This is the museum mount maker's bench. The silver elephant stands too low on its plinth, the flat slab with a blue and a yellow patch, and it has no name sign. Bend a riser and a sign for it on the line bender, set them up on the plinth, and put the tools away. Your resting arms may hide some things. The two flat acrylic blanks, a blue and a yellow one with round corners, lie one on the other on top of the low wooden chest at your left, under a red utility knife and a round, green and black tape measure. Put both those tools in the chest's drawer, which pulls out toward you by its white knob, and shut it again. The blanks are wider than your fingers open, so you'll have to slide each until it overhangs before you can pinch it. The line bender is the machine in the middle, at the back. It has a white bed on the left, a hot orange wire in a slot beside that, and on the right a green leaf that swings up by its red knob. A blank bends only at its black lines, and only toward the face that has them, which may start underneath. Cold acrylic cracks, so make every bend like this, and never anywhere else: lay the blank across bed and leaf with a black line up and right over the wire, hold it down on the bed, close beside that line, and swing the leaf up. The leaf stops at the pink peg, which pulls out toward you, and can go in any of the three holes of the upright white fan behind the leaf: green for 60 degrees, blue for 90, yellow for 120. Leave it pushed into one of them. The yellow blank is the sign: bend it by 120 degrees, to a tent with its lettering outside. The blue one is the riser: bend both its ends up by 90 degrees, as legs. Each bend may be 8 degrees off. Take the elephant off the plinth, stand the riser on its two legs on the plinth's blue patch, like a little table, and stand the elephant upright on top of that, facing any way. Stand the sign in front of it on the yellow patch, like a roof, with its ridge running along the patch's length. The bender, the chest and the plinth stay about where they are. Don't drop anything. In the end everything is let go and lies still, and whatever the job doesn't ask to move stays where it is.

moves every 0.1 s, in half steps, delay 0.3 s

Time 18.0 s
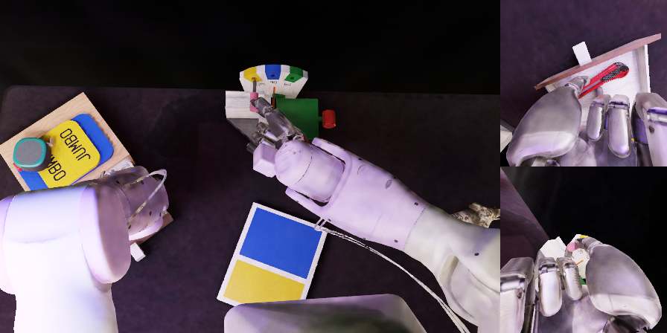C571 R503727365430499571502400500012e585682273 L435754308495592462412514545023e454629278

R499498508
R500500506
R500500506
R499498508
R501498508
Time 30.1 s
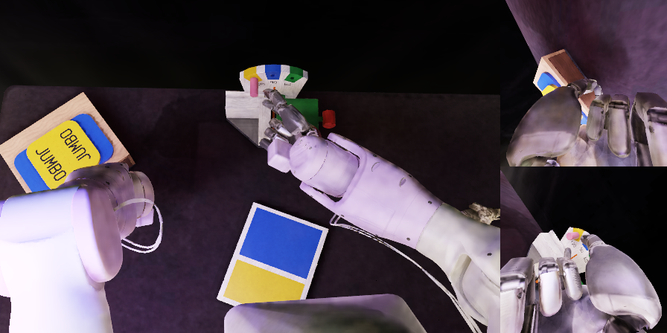C571 R510727367430499571502400500033e589681273 L426754320509593537427531439000e452630277

L502440498498510502514
L498422504496522502511
L486428523492536503530
L474442536488546505522
L469454546488548503534e495484492
L466462552488548503524e486496497
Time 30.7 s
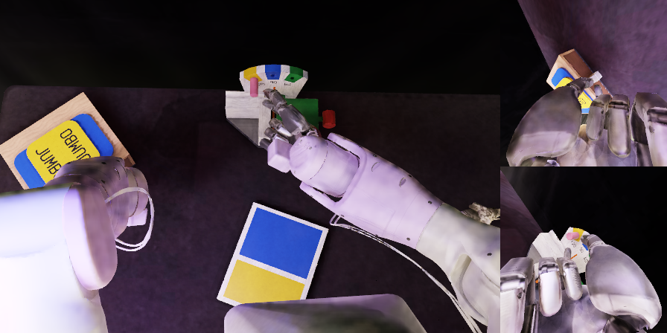C571 R510727367430499571502400500033e589681273 L426740321512594533419528448014e453620275

L462476556488546503534
L464488560488546505524
L462498564486550505521
L461502572486554505511
L468504554488540503507
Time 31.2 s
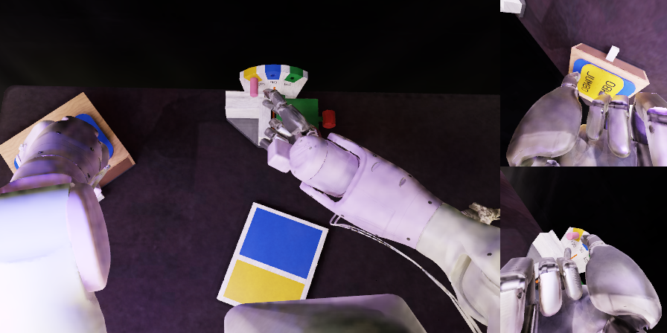C571 R510727367430499571502400500033e589681273 L418730333519597516404522483063e453617274

L478506537492528501500
L489504517496514502500
L496504502
hold
hold
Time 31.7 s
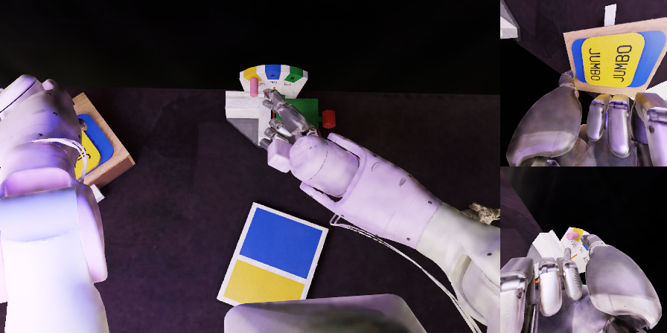C571 R510727367430499571502400500033e589681273 L409730349518598498404518521084e449631277

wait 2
L500516500
L500534500500502500500
L500540498
L500536500
L506520494
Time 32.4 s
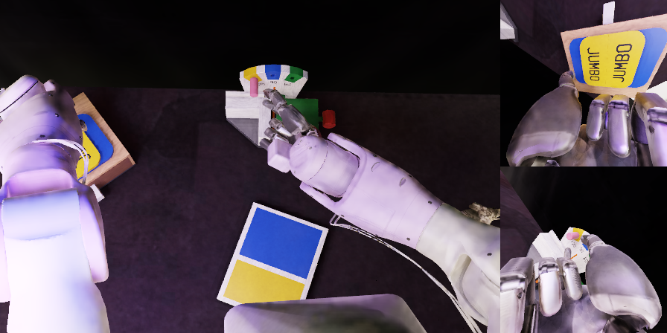C571 R510727367430499571502400500033e589681273 L408732350518598497404518522084e449634278

L511506485
L519498481
L524498474
L526498470
L526500470
